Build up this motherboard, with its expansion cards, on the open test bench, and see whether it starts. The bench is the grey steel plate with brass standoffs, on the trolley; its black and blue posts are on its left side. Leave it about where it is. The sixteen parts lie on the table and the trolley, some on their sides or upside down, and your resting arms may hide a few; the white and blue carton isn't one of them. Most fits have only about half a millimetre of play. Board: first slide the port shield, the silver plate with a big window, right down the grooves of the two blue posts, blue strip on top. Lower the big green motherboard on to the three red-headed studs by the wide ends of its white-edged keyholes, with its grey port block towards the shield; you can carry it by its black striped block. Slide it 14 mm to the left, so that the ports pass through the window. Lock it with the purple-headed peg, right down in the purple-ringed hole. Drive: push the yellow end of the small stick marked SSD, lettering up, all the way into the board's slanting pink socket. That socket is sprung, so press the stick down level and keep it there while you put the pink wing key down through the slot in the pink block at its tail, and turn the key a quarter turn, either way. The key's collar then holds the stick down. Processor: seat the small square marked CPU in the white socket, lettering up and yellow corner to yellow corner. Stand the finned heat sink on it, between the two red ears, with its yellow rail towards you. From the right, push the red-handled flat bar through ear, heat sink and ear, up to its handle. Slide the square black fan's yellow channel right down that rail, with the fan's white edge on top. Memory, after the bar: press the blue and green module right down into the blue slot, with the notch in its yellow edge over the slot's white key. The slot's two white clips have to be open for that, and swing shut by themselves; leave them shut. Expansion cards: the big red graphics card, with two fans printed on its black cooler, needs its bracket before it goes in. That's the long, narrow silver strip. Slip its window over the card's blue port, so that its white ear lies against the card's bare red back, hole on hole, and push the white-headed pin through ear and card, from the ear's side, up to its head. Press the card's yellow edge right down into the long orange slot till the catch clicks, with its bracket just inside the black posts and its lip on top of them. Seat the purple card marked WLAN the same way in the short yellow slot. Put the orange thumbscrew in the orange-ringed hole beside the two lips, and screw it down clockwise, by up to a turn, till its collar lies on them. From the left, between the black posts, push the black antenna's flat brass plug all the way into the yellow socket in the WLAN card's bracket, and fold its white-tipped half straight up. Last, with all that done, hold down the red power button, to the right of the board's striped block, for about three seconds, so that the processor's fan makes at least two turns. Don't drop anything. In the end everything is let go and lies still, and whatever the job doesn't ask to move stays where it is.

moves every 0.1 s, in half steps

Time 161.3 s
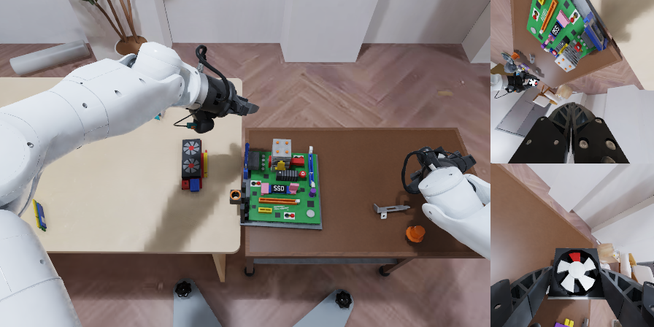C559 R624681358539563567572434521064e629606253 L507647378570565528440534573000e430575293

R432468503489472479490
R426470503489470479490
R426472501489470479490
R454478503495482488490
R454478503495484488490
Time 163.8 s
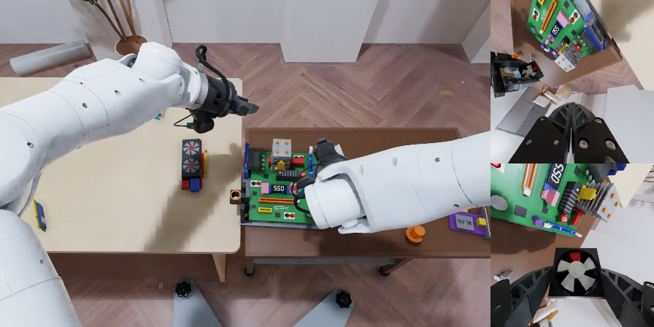C559 R552666354520569570457442570064e581560288 L507647378570565528440534573000e430575293

R438480508496470476490e385444492
R440480506496468474490
R446482508496468474490
R446486506496468476490
R450488507496468476490
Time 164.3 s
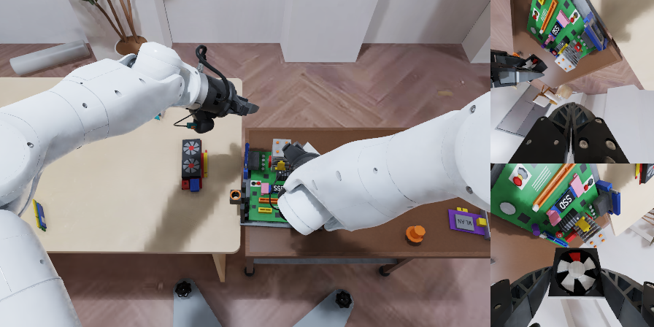C559 R537664354515570570428459556064e558552285 L507647378570565528440534573000e430575293

R454490507496470476490e432484478
R458490507496470476490
R460492507496468476490
R466494508498468476490
R470496508498470476490e488502499
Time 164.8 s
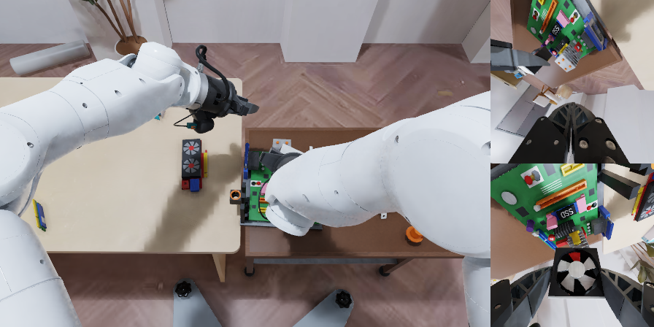C559 R527664355510570571408479533064e544550280 L507647378570565528440534573000e430575293

R478498507498470476490e504504504
R480506505497472480490
R488514503497472478490
R492510505499472478490e500508506
R496510506499484488490e523512518
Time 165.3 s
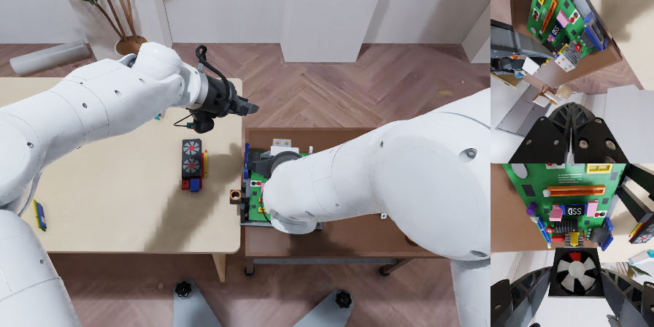C559 R524665357506569572400499509064e542551281 L507647378570565528440534573000e430575293

R500516504498496498490
R498518504
R500516506e525518520
R498516504498498500490e532520522
R500518502
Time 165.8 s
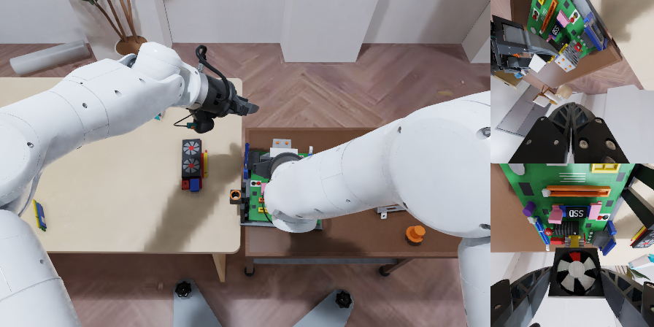C559 R524669358505570571400500507064e547555285 L507647378570565528440534573000e430575293

R498510502
R500504500
Re515504507
Re515504507
hold
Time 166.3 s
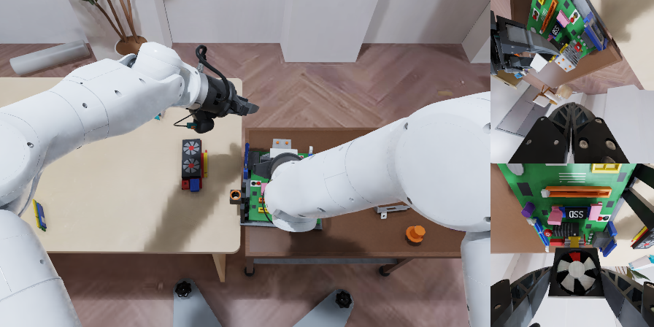C559 R524670358505570571400500507064e549556286 L507647378570565528440534573000e430575293

hold
hold
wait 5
R500506504
R503510508
R505510512
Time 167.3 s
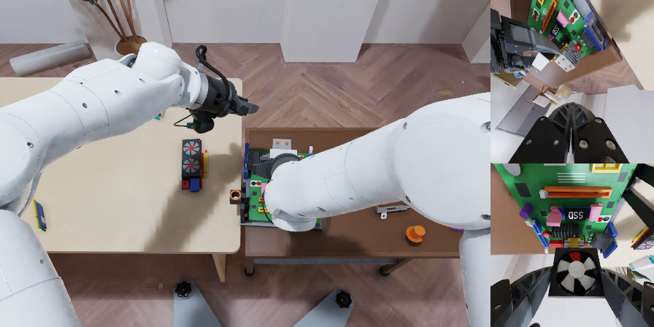C559 R524671359505570571400500507064e550557287 L507647378570565528440534573000e430575293

R503508508e521512513
R500504504e521508509
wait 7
R502498502
R502498502
hold
hold
hold
hold
R500500502
R500504502
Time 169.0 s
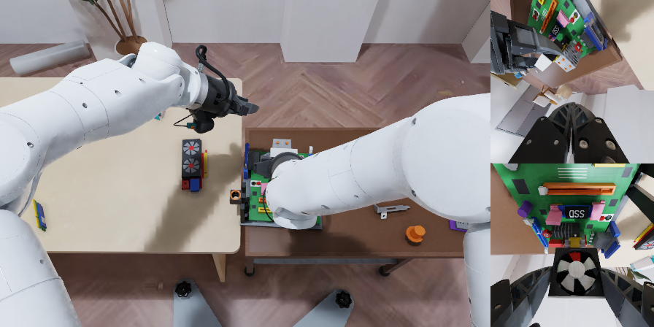C559 R524672360504570571400500507064e552559289 L507647378570565528440534573000e430575293

R502506500
R502510498
R500510498e515512509
R500508498e517512509
R500506498
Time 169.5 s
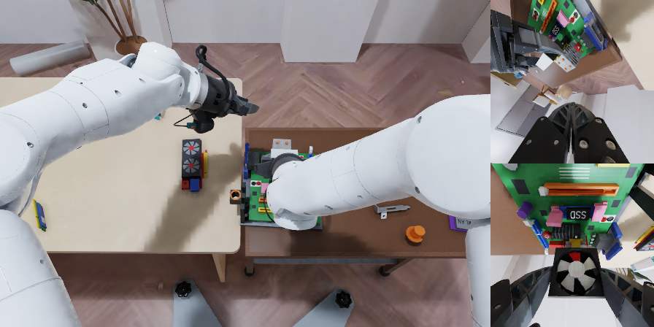C559 R524673360505570571400500507064e554560290 L507647378570565528440534573000e430575293

hold
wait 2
R498504498
R498504498
R498512498
R500518498
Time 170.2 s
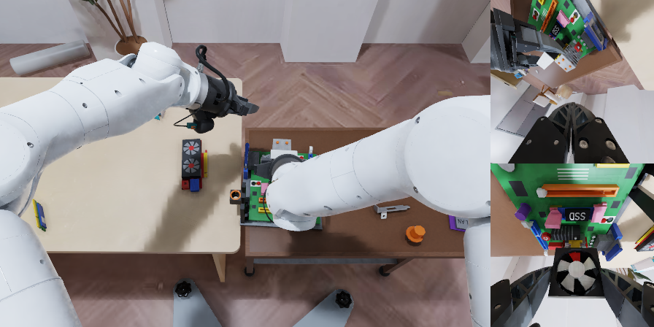C559 R524674360505570571400499507064e554562290 L507647378570565528440534573000e430575293

R500522498
R500522498e509522511
R500520500e511522511
R500520498
R500514500
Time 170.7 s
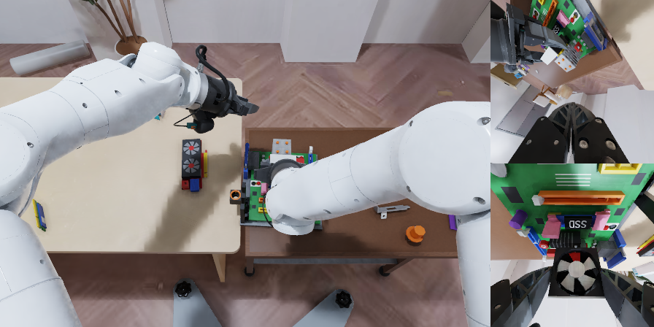C559 R524679360505570571400500507064e555566292 L507647378570565528440534573000e430575293

R500514500
R500514500
R500514498
R500510498
R500506498e510508505
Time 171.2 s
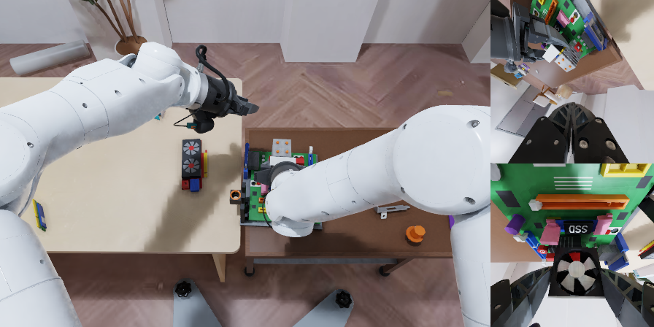C559 R524682360505570571400500507064e555568293 L507647378570565528440534573000e430575293

Re510506503
hold
hold
hold
R500502500500500500514 L479508489498492506525
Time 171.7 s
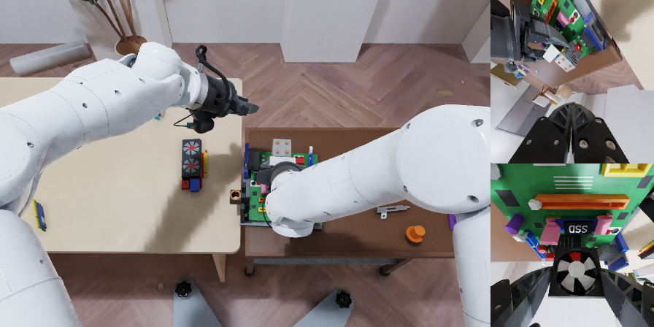C559 R524682360505570571400500507064e556568293 L506647378569566529439533572003e429575292

R500500500500500500509 L457514481497484510525
R499488488500500500507 L446516470495482510517
R498474476 L442518468495480510500
R499468478 L450516471497482508500
R499466482 L450514469497482508500
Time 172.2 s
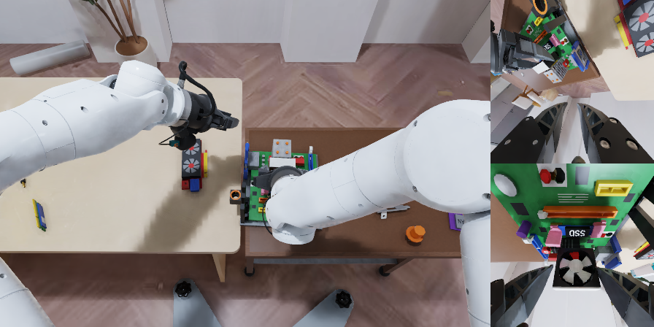C559 R524679355504571570400500507073e557565292 L492652372557573538424529558023e418573284

R499466480 L444516468497480508500
R499466480 L442518466497480508500
R499466482498498506500 L442518466497480508500
R499466484495496512500 L442518466499480508500e457518455
R499464484495498514500 L442518466499480508500e457524453
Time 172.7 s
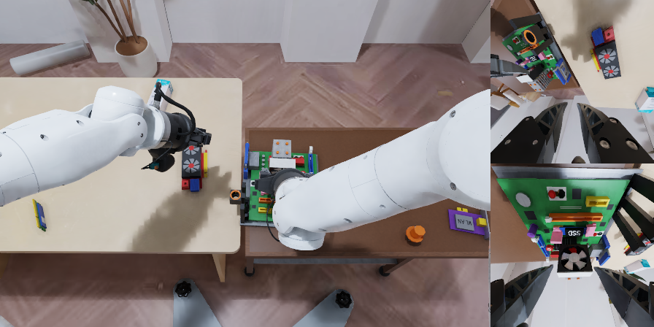C559 R523673349499573568400494505073e562558289 L475657364542578546412523541023e408575273

R499462486493496516500 L443518464498480506500
R497460488489494521500e575474481 L443518464498480506500
R501456492489496523500e581476477 L444516466501480508500
R498452494489496523460 L444516466501480508500
R498450496487496521460 L444516466500480506500
